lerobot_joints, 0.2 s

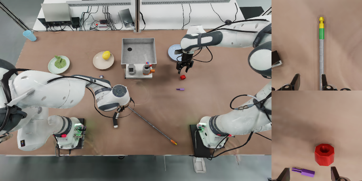R joints 9 22 7 -118 5 113 -3, 425 -373 88, -49 -2 -87, 28 -95 -13, 66. L joints -78 9 5 -148 -2 157 -122, 141 106 61, -1 1 -100, 78 -62 -2, 34. Camera -54 20 937, 35 1 -94, -1 -100 -1
{"right_j1.pos": 8.8, "right_j2.pos": 21.5, "right_j3.pos": 7.3, "right_j4.pos": -118.5, "right_j5.pos": 4.8, "right_j6.pos": 112.6, "right_j7.pos": -3.1, "right_grip.pos": 78, "left_j1.pos": -78.1, "left_j2.pos": 8.9, "left_j3.pos": 5.1, "left_j4.pos": -147.6, "left_j5.pos": -1.8, "left_j6.pos": 156.5, "left_j7.pos": -122.2, "left_grip.pos": 40}

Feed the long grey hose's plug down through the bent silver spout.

{"right_j1.pos": 11.1, "right_j2.pos": 24.0, "right_j3.pos": 5.9, "right_j4.pos": -116.8, "right_j5.pos": -0.4, "right_j6.pos": 112.7, "right_j7.pos": 0.8, "right_grip.pos": 78, "left_j1.pos": -78.3, "left_j2.pos": 11.0, "left_j3.pos": 5.2, "left_j4.pos": -144.9, "left_j5.pos": -1.3, "left_j6.pos": 157.0, "left_j7.pos": -123.8, "left_grip.pos": 40}
